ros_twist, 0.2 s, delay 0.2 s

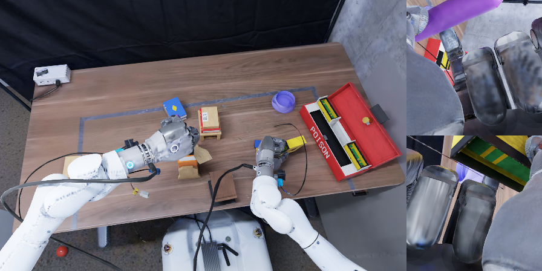R 462 -289 97, 21 -91 -36, -98 -16 -15, 27, tips -52 -147 238, -49 -184 239, -25 -147 137, -3 -149 134, 15 -155 126. L 472 68 340, 81 -17 -56, 11 -89 44, 13, tips -66 156 224, -70 181 226, -35 153 129, -16 156 127, 5 164 120. Camera 117 77 1038, 43 -8 -90, -18 -98 0

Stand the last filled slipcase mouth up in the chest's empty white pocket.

right_twist: {linear: {x: -0.002, y: -0.056, z: 0.030}, angular: {x: 0.28, y: -0.26, z: -0.32}}
right_gripper: {position: 0.000}
right_thumb: {thumb_x: 0.000, thumb_y: 0.000, thumb_z: 0.000}
right_index: {index_x: 0.000, index_y: 0.000, index_z: 0.000}
right_middle: {middle_x: 0.000, middle_y: 0.000, middle_z: 0.000}
right_ring: {ring_x: 0.000, ring_y: 0.000, ring_z: 0.000}
right_little: {little_x: 0.000, little_y: 0.000, little_z: 0.000}
left_twist: {linear: {x: -0.027, y: -0.129, z: -0.063}, angular: {x: -0.07, y: 0.46, z: 0.15}}
left_gripper: {position: 0.000}
left_thumb: {thumb_x: 0.000, thumb_y: 0.000, thumb_z: 0.000}
left_index: {index_x: 0.000, index_y: 0.000, index_z: 0.000}
left_middle: {middle_x: 0.000, middle_y: 0.000, middle_z: 0.000}
left_ring: {ring_x: 0.000, ring_y: 0.000, ring_z: 0.000}
left_little: {little_x: 0.000, little_y: 0.000, little_z: 0.000}
